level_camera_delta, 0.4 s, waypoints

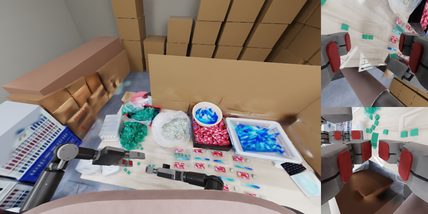R -78 795 189, -73 63 26, 66 75 4, 16. L -154 792 245, 64 75 14, 74 -66 15, 106. Base. Camera 943, 0 73 68, 100 -1 0

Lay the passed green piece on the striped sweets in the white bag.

R577569603485530493500 L500500500500500500499 B500500500
